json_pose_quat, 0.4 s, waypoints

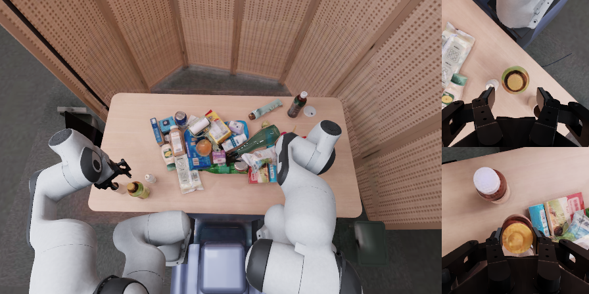R 283 -317 193, -13 3 -99, 20 98 0, 38. L 186 431 255, -17 -17 -97, -70 72 0, 57. Camera 3 18 1154, 36 1 -93, 3 -100 0
{"right": {"position": [0.283, -0.317, 0.193], "rotation": [0.067, -0.098, -0.993, -0.009], "gripper": 0.038}, "left": {"position": [0.186, 0.431, 0.255], "rotation": [0.112, 0.373, -0.920, 0.044], "gripper": 0.057}}

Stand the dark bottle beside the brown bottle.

{"right": {"position": [0.259, -0.428, 0.181], "rotation": [0.069, -0.270, -0.960, -0.022], "gripper": 0.000}}
